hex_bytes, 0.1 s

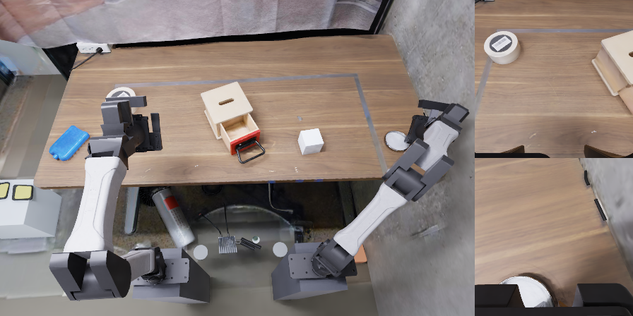R 617 920 552, 12 79 60, 98 2 -22, 16. L -281 718 434, -3 71 70, 100 0 4, 73. Camera 938, -2 88 47, 100 2 0

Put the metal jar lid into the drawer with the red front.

80E8027FF807810801FFF80080080080080080002C
